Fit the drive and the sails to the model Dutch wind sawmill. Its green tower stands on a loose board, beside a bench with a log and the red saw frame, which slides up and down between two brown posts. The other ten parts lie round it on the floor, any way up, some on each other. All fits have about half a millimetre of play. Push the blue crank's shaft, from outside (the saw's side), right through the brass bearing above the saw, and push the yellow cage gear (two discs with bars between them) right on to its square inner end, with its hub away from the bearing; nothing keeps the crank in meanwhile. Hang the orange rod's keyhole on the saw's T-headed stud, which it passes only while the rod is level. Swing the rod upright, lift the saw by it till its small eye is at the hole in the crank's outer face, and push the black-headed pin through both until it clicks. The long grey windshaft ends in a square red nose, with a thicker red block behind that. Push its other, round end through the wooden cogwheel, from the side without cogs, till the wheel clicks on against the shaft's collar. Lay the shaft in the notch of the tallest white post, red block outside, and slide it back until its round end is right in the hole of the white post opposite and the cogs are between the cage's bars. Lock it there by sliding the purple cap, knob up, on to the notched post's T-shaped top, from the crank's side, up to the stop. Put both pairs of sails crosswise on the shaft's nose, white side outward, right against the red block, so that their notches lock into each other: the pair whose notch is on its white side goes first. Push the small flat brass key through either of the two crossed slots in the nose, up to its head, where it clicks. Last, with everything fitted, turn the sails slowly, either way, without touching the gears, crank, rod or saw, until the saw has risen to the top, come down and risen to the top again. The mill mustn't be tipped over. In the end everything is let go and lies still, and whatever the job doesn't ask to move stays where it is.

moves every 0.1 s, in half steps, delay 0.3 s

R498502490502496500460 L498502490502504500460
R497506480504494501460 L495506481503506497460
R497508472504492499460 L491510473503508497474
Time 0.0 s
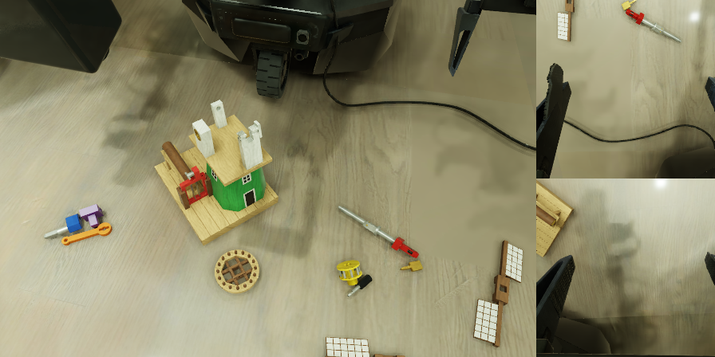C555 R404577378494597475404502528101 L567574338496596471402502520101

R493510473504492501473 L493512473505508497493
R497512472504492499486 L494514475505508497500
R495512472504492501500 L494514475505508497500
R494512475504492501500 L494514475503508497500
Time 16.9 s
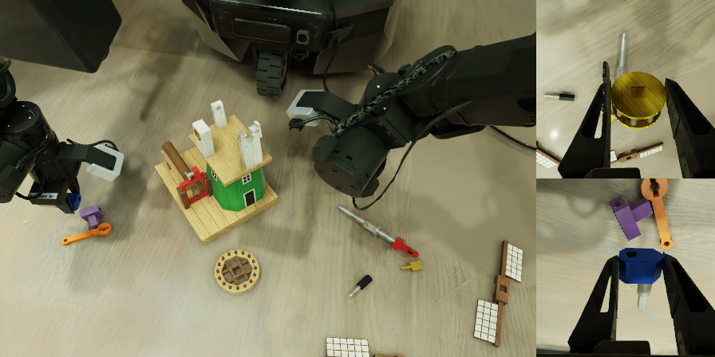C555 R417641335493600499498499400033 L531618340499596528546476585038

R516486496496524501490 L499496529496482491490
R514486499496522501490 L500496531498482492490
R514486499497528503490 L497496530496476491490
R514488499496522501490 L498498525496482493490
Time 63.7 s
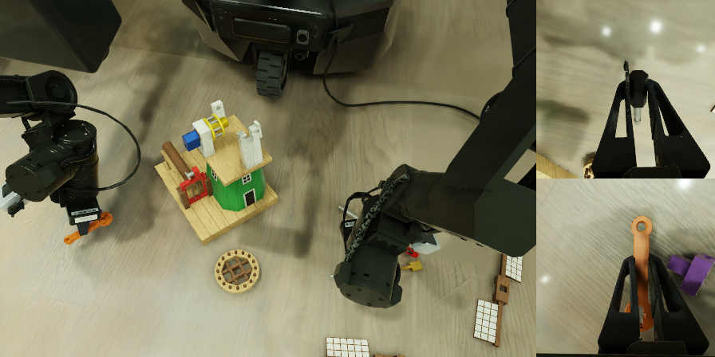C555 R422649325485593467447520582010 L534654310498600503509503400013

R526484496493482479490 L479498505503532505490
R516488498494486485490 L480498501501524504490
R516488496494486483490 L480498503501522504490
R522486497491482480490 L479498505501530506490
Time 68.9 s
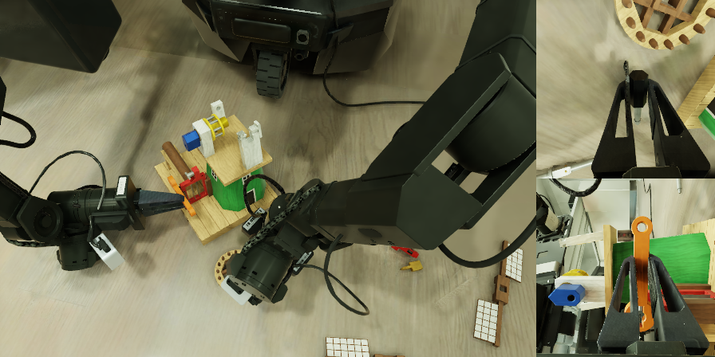C555 R466635333600500509500600501010 L501652319487597520425477563013

R509498502 L490494502501510504490
R511498503 L488494503500514506490
R511496503 L486492503500514506490
R513494503 L487492505499514504490
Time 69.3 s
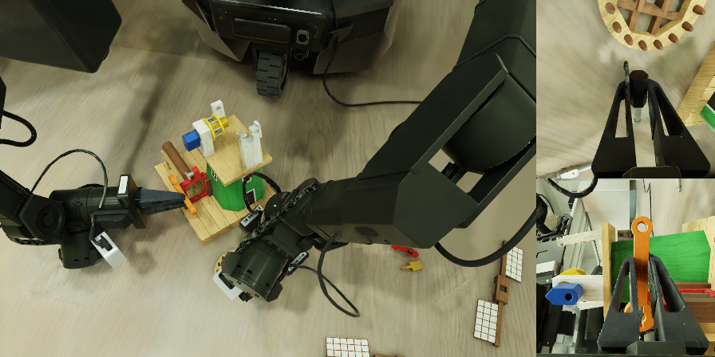C555 R466635334600500509500600501010 L500652319487597521432476569013

R513494503 L486492503499512504490
R513494501 L486492503500512506490
R511494501 L488494503500514506490
R510494499 L490494502501510504490
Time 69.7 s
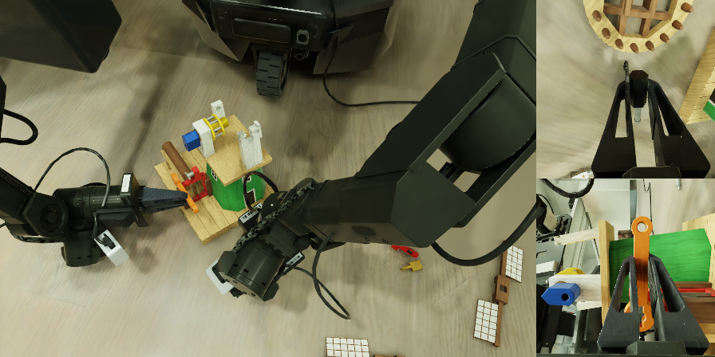C555 R467636335600500509500600502010 L498651320487597521438475574013

R508494498 L492494502
R507494496 L492494502
R507494496 L492494502
R507494496 L492494502
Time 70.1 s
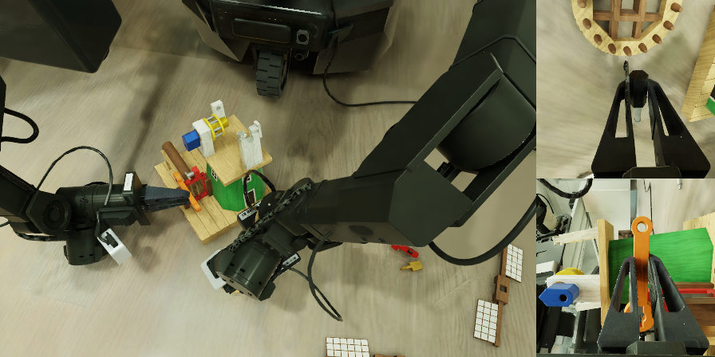C555 R467636335600500509500600502010 L498651320487597522442475578013

R505494497 L496496501
R501498498
R502500500
hold
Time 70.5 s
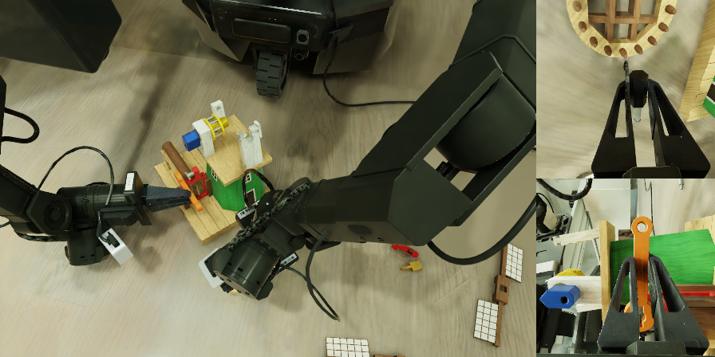C555 R468635335600500509500600501010 L497651320486597522443474578013

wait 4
R503502503
R505504503499502502490
R505504505
hold
hold
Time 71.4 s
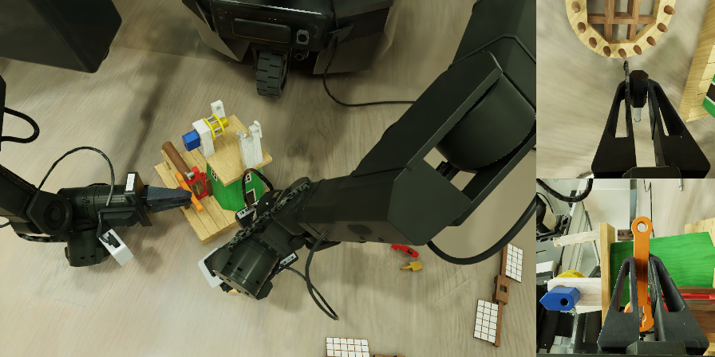C555 R469636335600501509499600500010 L497651320486597522443474578013

hold
hold
hold
R502500501
